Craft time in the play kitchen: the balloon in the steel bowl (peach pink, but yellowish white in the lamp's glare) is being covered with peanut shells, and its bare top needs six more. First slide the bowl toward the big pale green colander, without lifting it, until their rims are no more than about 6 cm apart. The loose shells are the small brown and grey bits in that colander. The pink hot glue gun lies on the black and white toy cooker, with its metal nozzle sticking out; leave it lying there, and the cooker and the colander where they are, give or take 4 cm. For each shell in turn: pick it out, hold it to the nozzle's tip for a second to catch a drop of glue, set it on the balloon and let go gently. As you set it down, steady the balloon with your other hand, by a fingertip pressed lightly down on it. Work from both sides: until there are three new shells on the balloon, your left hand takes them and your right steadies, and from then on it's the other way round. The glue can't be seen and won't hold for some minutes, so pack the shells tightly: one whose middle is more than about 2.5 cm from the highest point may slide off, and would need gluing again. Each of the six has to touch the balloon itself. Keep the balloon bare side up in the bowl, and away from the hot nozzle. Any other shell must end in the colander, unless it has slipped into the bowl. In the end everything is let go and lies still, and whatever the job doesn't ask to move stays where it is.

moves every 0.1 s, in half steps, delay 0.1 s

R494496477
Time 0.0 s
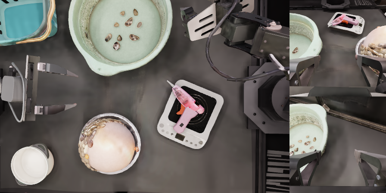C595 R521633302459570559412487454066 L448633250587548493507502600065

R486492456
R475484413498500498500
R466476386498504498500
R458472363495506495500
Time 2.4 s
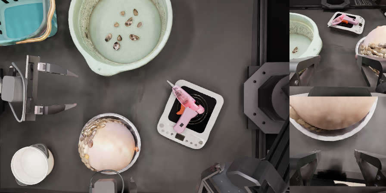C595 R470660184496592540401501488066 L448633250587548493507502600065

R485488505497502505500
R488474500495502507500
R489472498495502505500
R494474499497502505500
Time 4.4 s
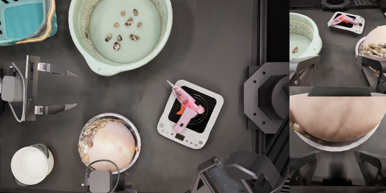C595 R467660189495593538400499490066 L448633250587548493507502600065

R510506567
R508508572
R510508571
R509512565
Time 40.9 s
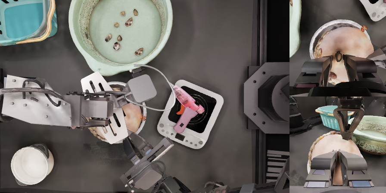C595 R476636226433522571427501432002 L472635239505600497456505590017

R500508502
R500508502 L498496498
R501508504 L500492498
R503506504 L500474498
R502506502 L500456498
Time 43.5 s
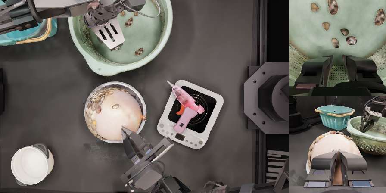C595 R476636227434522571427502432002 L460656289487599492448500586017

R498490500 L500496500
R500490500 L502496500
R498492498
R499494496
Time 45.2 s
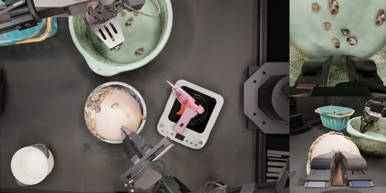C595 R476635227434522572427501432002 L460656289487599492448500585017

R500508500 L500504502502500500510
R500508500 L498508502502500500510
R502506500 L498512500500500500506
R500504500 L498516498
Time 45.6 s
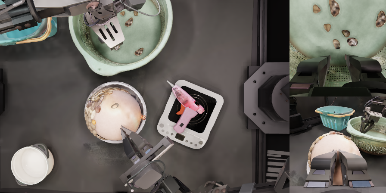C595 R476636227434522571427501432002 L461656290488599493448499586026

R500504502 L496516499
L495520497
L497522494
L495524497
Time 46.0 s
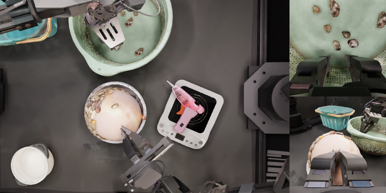C595 R476636227434522571427501432002 L461657290489599494448500585026

L495528497
L495528497
L493532497
L495532495
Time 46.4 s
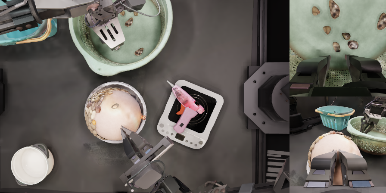C595 R476636227434522571427501432002 L461659290490599494448500585026

L493538495
L493534495
R500498500 L491536495
L493536495
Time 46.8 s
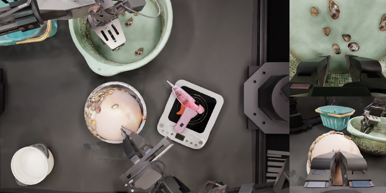C595 R476636227433522571427501432002 L461661290490599494448500585026

L493534495
L493534495
L493536497
L491536497
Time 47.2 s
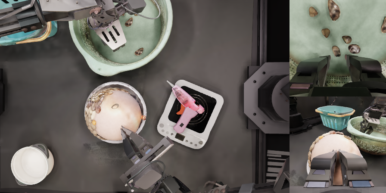C595 R476636227433522571427501432002 L461663290490599494448500585026

L491532495
R500498500 L491530495
L491528495
L491524495
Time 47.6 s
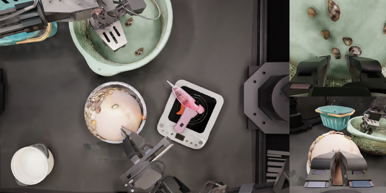C595 R476636227433522571427501432002 L461665290490599494448500585026

R500498500 L491524495
R500496500 L491522495
L491522495
R500496500 L493522495
R500496500 L493516497
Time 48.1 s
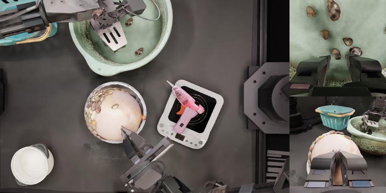C595 R476636227434522571427501432002 L461667290489599493448500585026

R500496502 L498508498
L498506498
R500496502
R500496500
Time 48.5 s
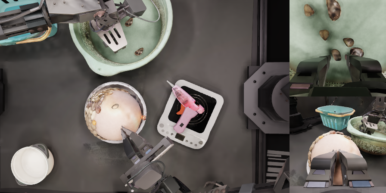C595 R476636227434522571427501432002 L460668290488599493448500585026

R500494500
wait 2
R500500502
hold
L498500498500500500481
L500498500500500500481
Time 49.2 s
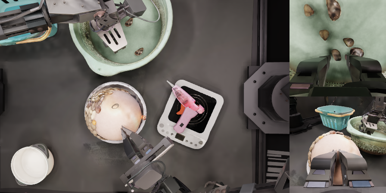C595 R476636227434522571427501432002 L460668290488599493448500585022

R500502500 L496502503500500500490
L499500504
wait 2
R500502500 L498500502502500500504
R500504500
R500504500 L499498504
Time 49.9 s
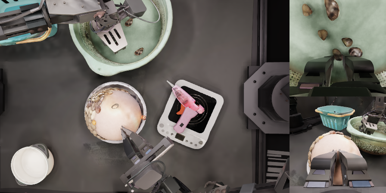C595 R476636227434522571427501432002 L460668289488599493448500585012

R500506502
R500506500
R500504500
R500506500
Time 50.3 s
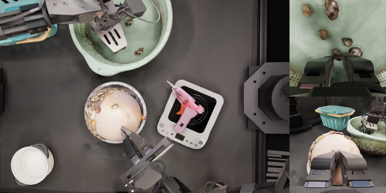C595 R476636227434522571427501432002 L460668289488599493448500585012

R500506500
R500506500
R500504500
hold
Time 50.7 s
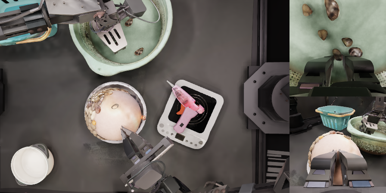C595 R476636227433522571427501432002 L460668289488599493448500585012

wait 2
L498474502
L498448502
R500500500 L513400494503510495500
R500498500 L532358486507518491500
L563342463513538482500
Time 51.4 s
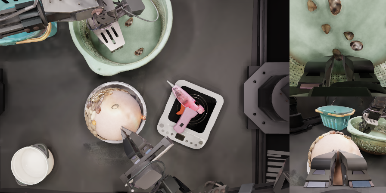C595 R476637227433522571427501432002 L460658290486599494451499587012

L590346432518556477500
L614370405521570468500
R500496500 L626388395522576464500
R500496500 L636424391521576458500
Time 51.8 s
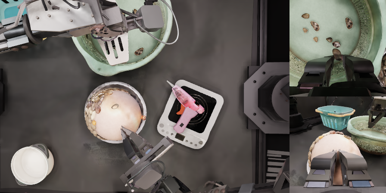C595 R476637227433522571427501432002 L474640281498600506483494598012

R500496502 L641456389519576456500
L634512394514568461500
R500496500 L623550400510560466500
R500496502 L587578430504540487500
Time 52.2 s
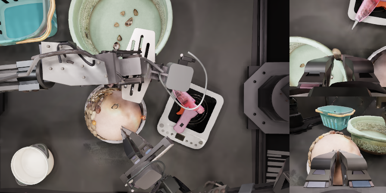C595 R476636227433522571427501432002 L496638264524596510525483595012

R500494500 L551586455501522504500
R500496500 L525566478498508513500
R500496500 L513536483498504511500
L510508486
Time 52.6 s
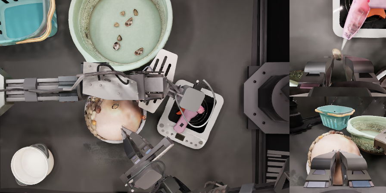C595 R476636227434522571427501432002 L504654258522597508538483591012

L508490488
L508484488
L510482490
L509482490
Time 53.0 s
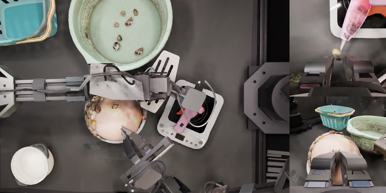C595 R476636227434522571427501432002 L504656258520598508539485591012

L509482490
L507486491
L505486491
R500500500 L503490491
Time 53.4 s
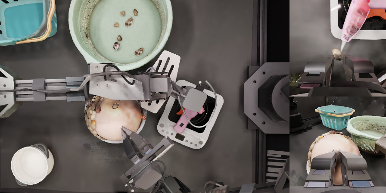C595 R476636227434522571427501432002 L505655258521598507539485591012

R500502500 L501492494
L501492496
L502492498
L502492500
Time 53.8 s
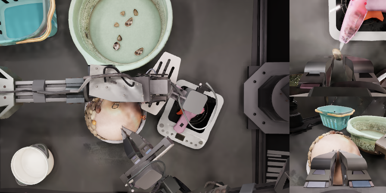C595 R476636227434522571427501432002 L505655256521597507540485591012

L502494502
L500496502
hold
hold
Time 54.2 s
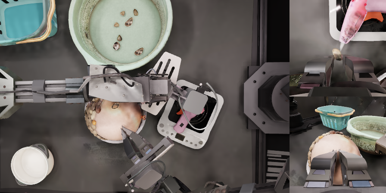C595 R476636227434522571427501432002 L505654256522597507539485591012

R500504500
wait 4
R500504500
R498504498
hold
R500504500
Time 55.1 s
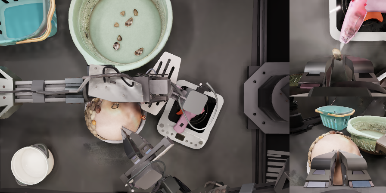C595 R476636227433522571427501432002 L505654256522597507539485591012

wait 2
L500502500
L502506498
L502512498
R500500500 L500516500
L500518500
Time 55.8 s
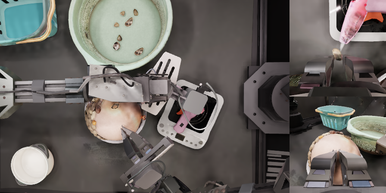C595 R476637227433522571427501432002 L505655256522597507540484591011

L500518498
R500498500 L500518500
L500518498
R500496500 L498514500
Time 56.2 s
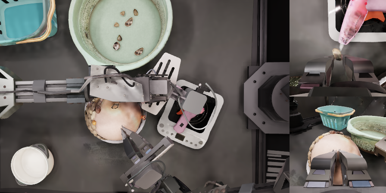C595 R476637227433522571427501432002 L505657256522597507540484590011

L498512498
R500496500 L500508500
R500496500 L500506500
R500496500 L500506500
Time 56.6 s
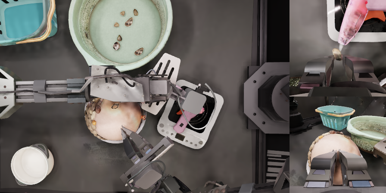C595 R476636227434522571427501432002 L505658256522597507540485591011

R500494500 L500506500
R500496500 L500504502
R500496500 L500504498
L500504498
L500504500
L500504500
R498496498 L500504500
L500504500
L500504500
L500504498
R500498500 L500504500
R500500500 L500504500
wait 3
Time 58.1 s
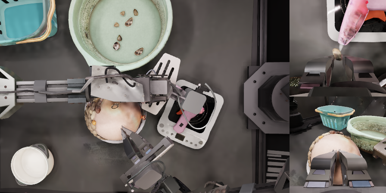C595 R476636227434522571427501432002 L505658256522597507540485591011

R500502500
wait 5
R500504500 L500478502499498494500
R500504500 L502460500500500486500
R500504500 L481420493498486490500
L459388485495472495500
R500504500 L426384470484446511500
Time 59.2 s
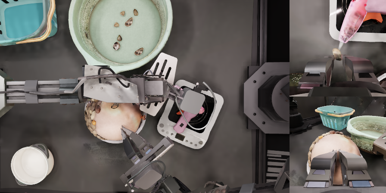C595 R476636227434522571427501432002 L503652255525597507533484593011

R500506500 L404392462473426521500
R500504500 L392406460466416528500
R502504502 L394408459462414527500
R500504500 L387420456460422527500
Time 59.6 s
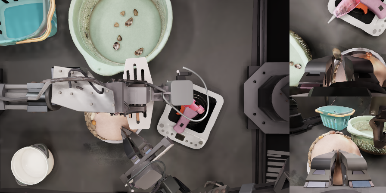C595 R476636227433522571427501432002 L488636247509600500488501599011

R500504500 L379428460462426525500
L400464475475452521500
L427496486488476514500
L459520495496492511500
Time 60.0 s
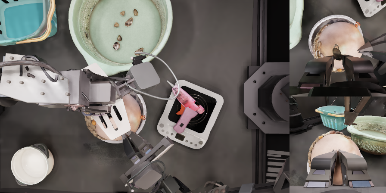C595 R476636227433522571427501432002 L470627239498599483450514586011

L480522503499498506500
L491512506
R500500500 L495506507
L495502505
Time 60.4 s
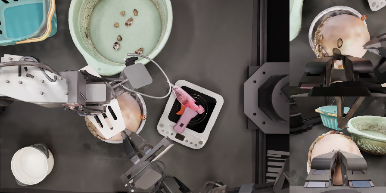C595 R476636227433522571427501432002 L467629238495598482448513585011

R500500502 L493502505
R500498500 L495502505500500502504
L495504505
R500498502 L497500505
L497500505
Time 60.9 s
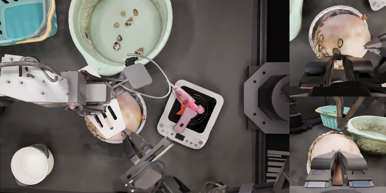C595 R476636227433522571427501432002 L467630238494598482448512585011

L497500505
R500498502 L499498504
R500496500 L498496502
R500496500
R500496500
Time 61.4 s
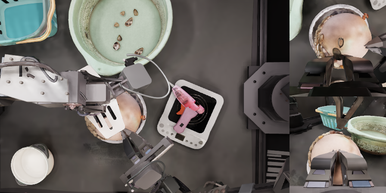C595 R476636227433522571427501432002 L466630238494598482448512585011

R500496500
R500494500
R500496500
hold
R500496500
R500496500
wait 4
R500502498
hold
L500506500
L500508500
L500514498
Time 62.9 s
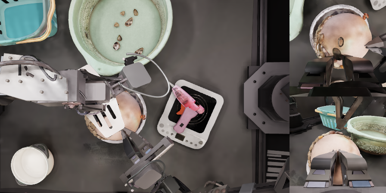C595 R476636227434522572427501432002 L466630239494598482448512585011

R500502500 L500516500
L500518498
R502504500 L500516500
L500516498
